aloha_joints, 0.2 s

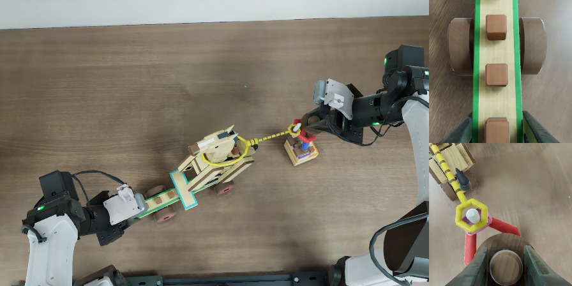R joints -12 96 85 -76 -45 -86, 327 -191 213, 17 68 -71, 97 -24 0, 24. L joints 22 67 29 -52 34 90, 174 218 56, 22 -52 -83, -92 -40 0, 31. Camera 29 31 896, 35 -1 -94, -3 -100 0
[0.376, 1.170, 0.505, -0.899, 0.599, 1.562, 0.33, -0.207, 1.669, 1.486, -1.333, -0.783, -1.508, 0.26]

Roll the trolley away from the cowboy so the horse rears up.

[0.392, 1.191, 0.503, -0.903, 0.609, 1.614, 0.00, -0.207, 1.669, 1.486, -1.333, -0.783, -1.508, 0.00]
